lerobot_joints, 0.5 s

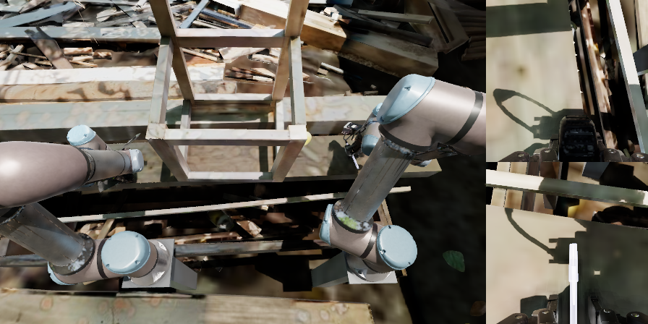R joints 64 -65 130 -153 -89 -37, 457 -453 682, 0 3 -100, -19 98 3, 32. L joints 97 -80 139 -148 -95 -75, 350 545 733, -1 -7 -100, -99 11 0, 34. Camera -150 37 1768, 47 1 -88, -1 -100 -2
{"right_j1.pos": 63.6, "right_j2.pos": -65.0, "right_j3.pos": 129.9, "right_j4.pos": -153.5, "right_j5.pos": -88.7, "right_j6.pos": -36.6, "right_grip.pos": 37, "left_j1.pos": 97.4, "left_j2.pos": -80.0, "left_j3.pos": 139.3, "left_j4.pos": -148.2, "left_j5.pos": -94.8, "left_j6.pos": -75.2, "left_grip.pos": 39}

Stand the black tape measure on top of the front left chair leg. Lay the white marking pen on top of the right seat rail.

{"right_j1.pos": 63.7, "right_j2.pos": -65.1, "right_j3.pos": 130.1, "right_j4.pos": -153.7, "right_j5.pos": -88.7, "right_j6.pos": -36.5, "right_grip.pos": 0, "left_j1.pos": 97.4, "left_j2.pos": -91.4, "left_j3.pos": 135.0, "left_j4.pos": -132.0, "left_j5.pos": -94.7, "left_j6.pos": -74.1, "left_grip.pos": 0}
